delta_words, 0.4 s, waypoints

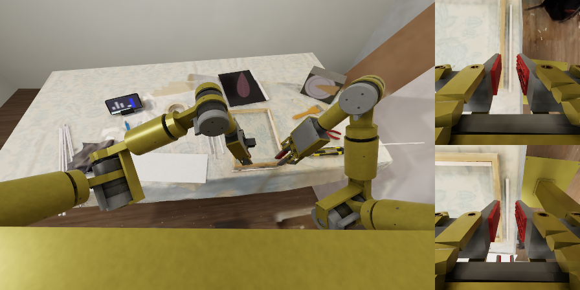R 240 605 329, -31 95 -2, 8 0 -100, 20. L 113 590 324, 39 92 4, 9 0 -100, 20. Base. Head 0 55. Camera 683, -1 84 55, 100 1 0

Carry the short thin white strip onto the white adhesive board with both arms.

R left 6 down 28 near 9 tipaway 0 close 1 L left 31 down 46 near 16 cw 1 tipleft 6 close 1 B500500500 E500499
